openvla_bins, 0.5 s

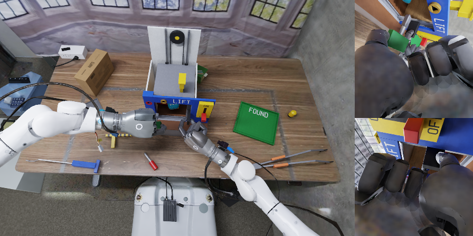R 48 9 804, -13 -84 53, 78 25 58, 17, tips -49 -147 236, -48 -174 236, -21 -141 139, -5 -146 136, 10 -156 126. L -84 27 717, 30 -17 94, 95 -6 -31, 37, tips -48 140 229, -49 189 228, -19 147 133, 2 149 132, 19 156 121. Camera 880, 2 -44 -90

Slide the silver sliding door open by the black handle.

128 128 128 128 128 128 0 128 128 128 128 128 128 128 128 128 128 128 128 128 128 128 91 143 162 129 119 126 0 128 128 128 128 128 128 128 128 128 128 128 128 128 128 128
